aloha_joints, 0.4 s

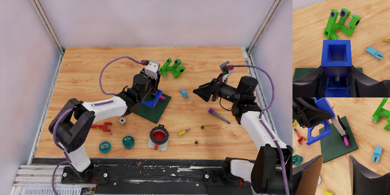R joints -4 68 38 13 -55 9, 322 -184 214, 60 78 -17, 68 -61 -40, 47. L joints -41 99 57 27 -12 -3, 405 1 170, 85 -45 -26, -47 -88 0, 30. Camera -172 22 954, 52 2 -86, 1 -100 -2
[-0.710, 1.730, 0.987, 0.479, -0.215, -0.055, 0.34, -0.070, 1.191, 0.656, 0.230, -0.957, 0.163, 0.53]

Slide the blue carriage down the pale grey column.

[-0.712, 1.750, 0.974, 0.517, -0.221, -0.051, 0.18, -0.070, 1.191, 0.656, 0.230, -0.957, 0.163, 0.54]
